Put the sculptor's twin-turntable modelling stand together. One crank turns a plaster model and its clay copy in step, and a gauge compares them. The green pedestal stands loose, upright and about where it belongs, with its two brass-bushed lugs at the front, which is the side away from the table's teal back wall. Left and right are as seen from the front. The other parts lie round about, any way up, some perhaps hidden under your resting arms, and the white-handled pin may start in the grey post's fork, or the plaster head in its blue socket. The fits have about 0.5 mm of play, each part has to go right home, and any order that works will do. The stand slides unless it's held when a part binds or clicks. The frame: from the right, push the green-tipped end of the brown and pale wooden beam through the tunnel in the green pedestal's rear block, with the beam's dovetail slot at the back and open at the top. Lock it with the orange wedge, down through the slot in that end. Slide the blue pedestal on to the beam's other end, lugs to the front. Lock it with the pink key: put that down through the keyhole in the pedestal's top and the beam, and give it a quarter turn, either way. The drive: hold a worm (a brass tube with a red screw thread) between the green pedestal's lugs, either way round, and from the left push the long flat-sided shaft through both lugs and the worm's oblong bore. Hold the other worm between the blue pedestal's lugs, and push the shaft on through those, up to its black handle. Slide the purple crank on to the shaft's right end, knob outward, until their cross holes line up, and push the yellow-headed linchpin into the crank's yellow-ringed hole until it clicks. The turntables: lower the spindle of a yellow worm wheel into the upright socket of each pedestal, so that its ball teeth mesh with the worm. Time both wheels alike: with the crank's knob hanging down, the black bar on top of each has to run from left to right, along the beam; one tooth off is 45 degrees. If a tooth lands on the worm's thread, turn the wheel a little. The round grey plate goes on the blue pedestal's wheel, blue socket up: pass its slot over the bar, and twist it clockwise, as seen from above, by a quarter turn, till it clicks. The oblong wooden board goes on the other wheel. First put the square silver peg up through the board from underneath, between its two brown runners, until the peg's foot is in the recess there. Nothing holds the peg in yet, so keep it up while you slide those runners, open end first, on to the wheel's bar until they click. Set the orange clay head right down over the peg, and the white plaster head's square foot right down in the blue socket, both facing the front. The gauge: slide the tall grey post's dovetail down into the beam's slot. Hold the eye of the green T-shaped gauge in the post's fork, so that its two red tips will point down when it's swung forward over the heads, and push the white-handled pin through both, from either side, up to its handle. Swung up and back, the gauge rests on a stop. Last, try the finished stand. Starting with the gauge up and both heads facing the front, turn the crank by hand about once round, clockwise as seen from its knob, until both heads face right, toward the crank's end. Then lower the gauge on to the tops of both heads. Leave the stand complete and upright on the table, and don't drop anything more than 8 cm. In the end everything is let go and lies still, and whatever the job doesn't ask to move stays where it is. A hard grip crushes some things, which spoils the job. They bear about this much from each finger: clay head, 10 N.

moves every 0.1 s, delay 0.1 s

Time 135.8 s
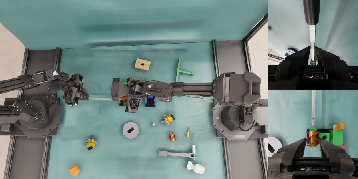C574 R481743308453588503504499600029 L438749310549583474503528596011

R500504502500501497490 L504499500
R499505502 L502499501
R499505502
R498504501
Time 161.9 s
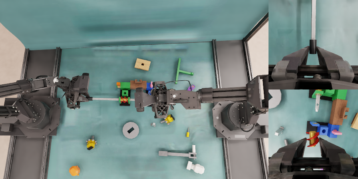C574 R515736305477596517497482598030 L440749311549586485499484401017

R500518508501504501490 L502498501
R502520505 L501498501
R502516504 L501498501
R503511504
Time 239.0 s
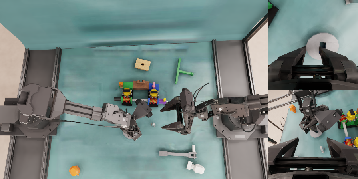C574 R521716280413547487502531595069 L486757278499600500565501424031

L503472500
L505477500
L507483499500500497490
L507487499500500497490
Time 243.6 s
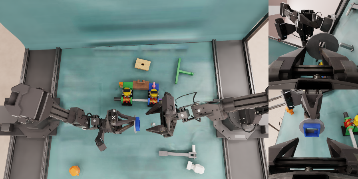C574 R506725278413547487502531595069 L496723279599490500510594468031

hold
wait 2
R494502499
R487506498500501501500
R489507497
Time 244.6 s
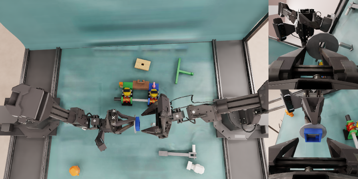C574 R501726277412545488503531595069 L496723279599490500510594468031

R493507498
R493507498
R493507499
R493507499
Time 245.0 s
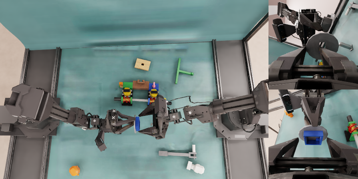C574 R498728277412545488503531595069 L496723279599490500510594468031

R496506499499500500486
R498504499499500500486
R500503500500500499492
R500504500
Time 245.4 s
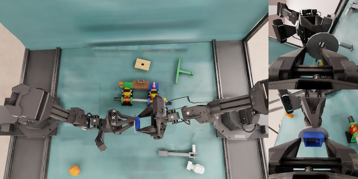C574 R496728277412545488502531595057 L496723279599490500510594468031

R500504500
R501504500
R500503500
hold
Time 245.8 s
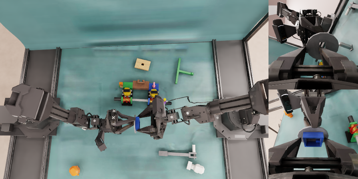C574 R496729277412545488503531595056 L496723279599490500510594468031

R500501500500500500468
R501501500500500500468
R501500500499500500480
R501500500500500500480
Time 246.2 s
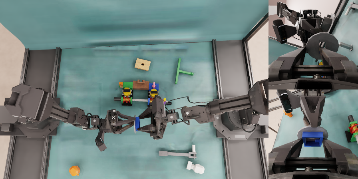C574 R496729277412546488503531595045 L496723279599490500510594468031

R501500500500500500480
R500500500
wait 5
L500500501500500500514
L500500500500500500509
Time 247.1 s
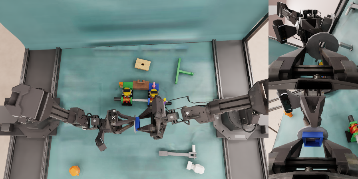C574 R496729277412546488503531595045 L496723279599490500510594468032

L500500501500500500506
hold
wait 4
L491501501
L483502500
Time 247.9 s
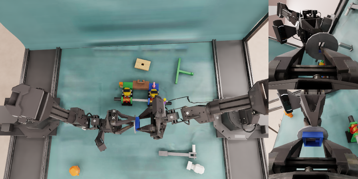C574 R496729277412545488503531595045 L496723279599490500510594468039

L479501499
L480499498
L487496497
L493495498
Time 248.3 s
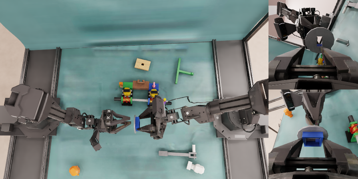C574 R496729277412546488503531595045 L490725279600491500509595469039

R502500503508497497490 L496495498
R504499506516494494490 L497495498
R507493511527489491490 L498495498
R507484515533486489490 L498495498
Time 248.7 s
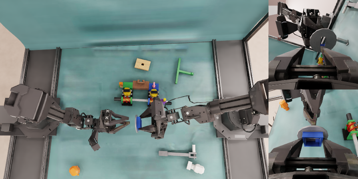C574 R498732278416554490500518598045 L489725279600491500509595469039

R512480519536483486490 L499497498
R516477521537481485490 L499498498
R520478521534480482490
R522478524533478480490
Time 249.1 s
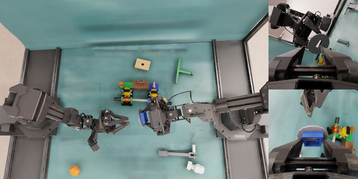C574 R504729284431572501476475594045 L489724279599490500510594468039

R522482529534474476490
R521486534534472472490
R515494542533470468490
R510503547532468464490
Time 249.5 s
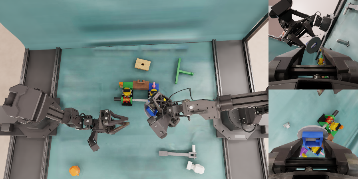C574 R513726293455588516434455560045 L489724279599490500510594468039

R506510547526470463490
R504510545521473465490
R503507538515479470490
R503504532511483475490
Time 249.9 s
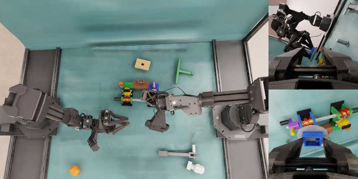C574 R516730307487593533403481516045 L489724279599490500510594468039

R502503523507490484490
R501504516505495491490
R500505510503498496490
R499507507
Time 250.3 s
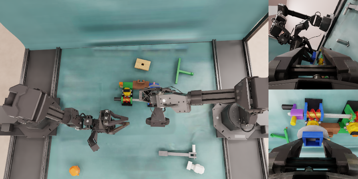C574 R517734313500592540400500501045 L489724279599490500510594468039

R499503506
R499500505
R501498505
R501498505
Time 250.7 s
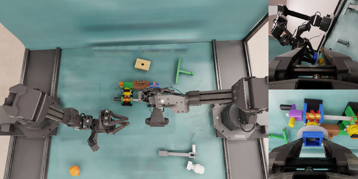C574 R517736314500591541400500500045 L489724279599490500510594468039

R501498505
R501498505
R501498504
R501498503
R500498502
hold
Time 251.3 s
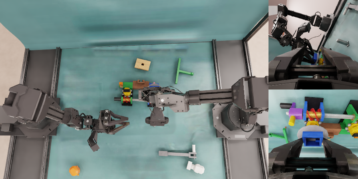C574 R517735315501591541400501501045 L489724279599490500510594468039

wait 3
L497507511496497504500
L494512520492495508500
L486521534486491514500
L480527545482487517500
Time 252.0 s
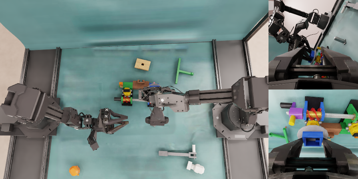C574 R517735315501591541400501501045 L487726282600496503505592462039

L473531549479484518500
L469533548478483518500
L468530540480484516500
L469527535482485514500
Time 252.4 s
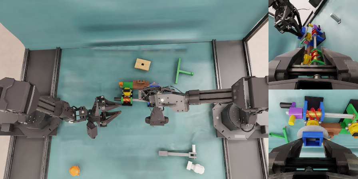C574 R517735315501591541400501501045 L479736297596520519496579439039

L473522525486488511500
L477518520489490509500
L486511512494494505500
L493507507498497503500
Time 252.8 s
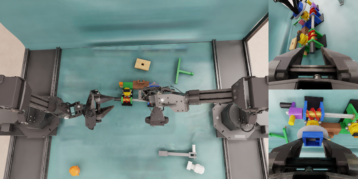C574 R517735315501591541400501501045 L470743305589535527496567426039

L496504504
L497504504
L497504503
L498503504
L498503503
L499502502
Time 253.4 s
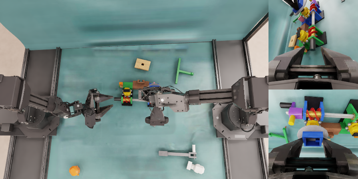C574 R517735315501591541400501501045 L470743306589536528497567425039

L499502500
L499502500
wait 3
R500502500 L505504503
R500504500499501501490 L508506506
R500505500 L511504507
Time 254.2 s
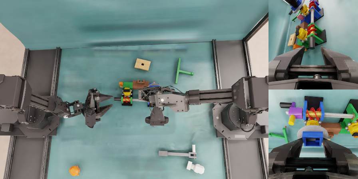C574 R517735315501591541400500501045 L469745307588538528495567426039

R501505501 L512501506
R503505501 L512500504499500497500
R503505500 L512499504499500497500
R504505499 L512499504
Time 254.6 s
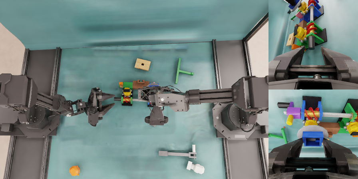C574 R516735315499591541400499501045 L471747309588538528495567426039

R504504500 L512500504
R504505499 L510499504
R503504500 L508498502500500498487
R502503500 L506496501500500498487
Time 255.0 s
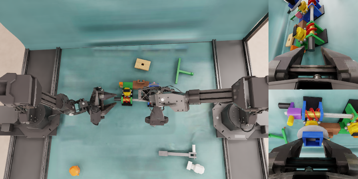C574 R517736315500591541400499501045 L473749310588538528495567425037

R501502500 L506496501499500498492
L506496501
L505496500
L503497500
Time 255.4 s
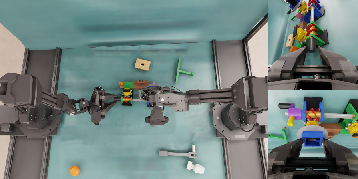C574 R517736315500591540400499501045 L474748310588537528496566425026

L502498500
L502498500
hold
L501499500500500499474
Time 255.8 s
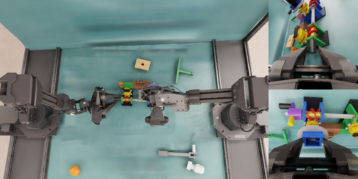C574 R517736315500591540400499502045 L475748310589537528496566425026

L500498500500500499474
L500499500500500500484
L500499500500500500484
L500499500500500500484
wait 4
R500499499505500498490
R499499498509500496490
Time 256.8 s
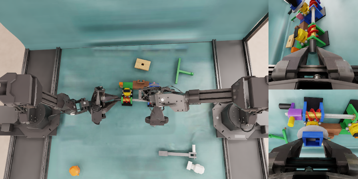C574 R517736315501591541400500502045 L475748310589537528496566425017

R497499495512499494490
R494496494513498495490
R494496494513498495490
R494497495512498495490
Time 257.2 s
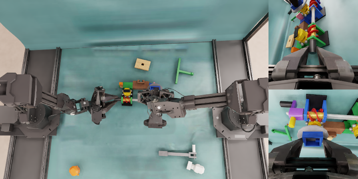C574 R518737315508585553400507504045 L475748310589537528496566425017

R495499496508498497490
R496501497504499499490
R497502498
R498503498
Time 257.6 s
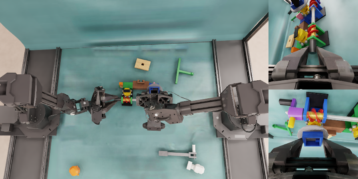C574 R517737315510579560401510504045 L475748310589537528496566425017

R499502500
R500502501
R501502502
R502502502
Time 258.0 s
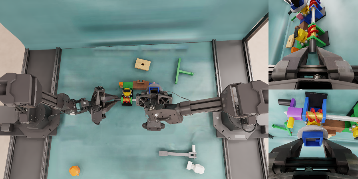C574 R517737315510579560400509504045 L475748310589537528496566425017

R503502502499500499490
R504503503
R503503503
R503504503498501500490
R503504502496500500490
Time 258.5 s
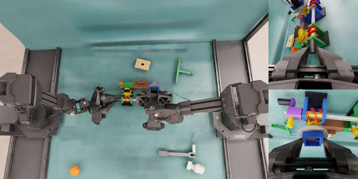C574 R517737315509579560400509504045 L475748310589537528496566425017

R503505502495500501490
R503505502494500501490
R503505501493500501490
R503505501492500502490
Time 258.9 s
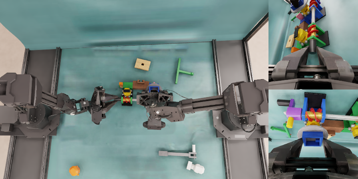C574 R517737315507582557400506503045 L475748310589537528496566425017

R502505501492500502490
R502506500492500502490
R503506500492500502490
R502506500492500502490
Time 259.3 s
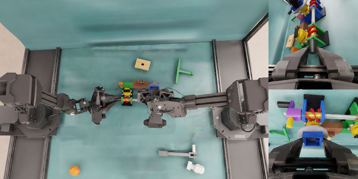C574 R517737315504587550400503503045 L475748310589537528496566425017

R502508499491500503490
R501509498493499502490
R502512498494500501490
R502512498496500499490
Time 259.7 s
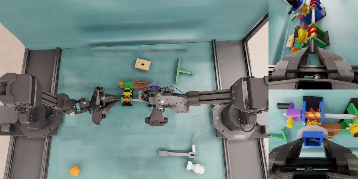C574 R517737316499590543400498502045 L475748310589537528496566425017

R501511498
R501510498
R502510498
R502510498
R502510498
R502510499
R502510499
R502510499
R502510499
R502510499
R502510499
R502510499
R502507498498501498490
R502504498498503497490
R501501498498504497490
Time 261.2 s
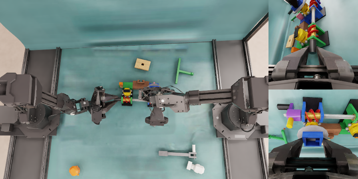C574 R517737315500591542400499502045 L475748310589537528496566425017

R500499499499504497490
R499500498499502498490
hold
R498498499
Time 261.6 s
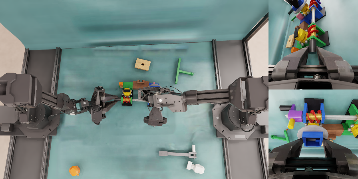C574 R517738315504591541400502505045 L475748310589537528496566425017

R498498500
R498498500
R498498500
R498498500
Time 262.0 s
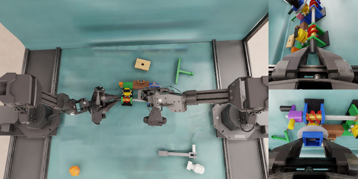C574 R517738315504591540400502506045 L475748310589537528496566425017

R498499500
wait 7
R501500500500500501490
R501500501
hold
R502501501501500501490
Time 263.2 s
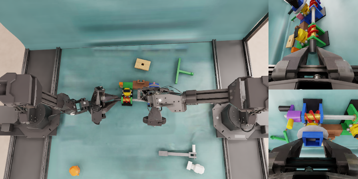C574 R517738315503591540400501506045 L475748310589537528496566425017

R502501500
R503502500
R503503500
R502504499
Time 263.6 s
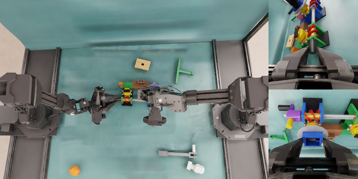C574 R517738315503591541400501505045 L475748310589537528496566425017

R502504500
R502506499
R502508499
R502508499
R502508499
R503505500
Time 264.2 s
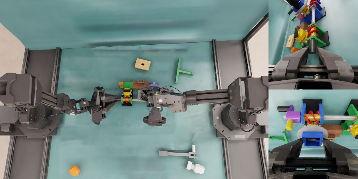C574 R517739315502591541400500505045 L475748310589537528496566425017

R503504500
R503504500
R503503500
R503501500
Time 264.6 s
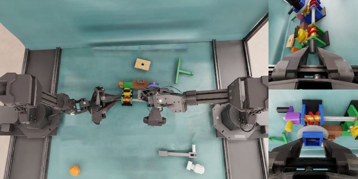C574 R517739315502591541400500505045 L475748310589537528496566425017

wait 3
R500501500500511500490
R500501500500521500490
R499501499500529499490
R498501500500532499490
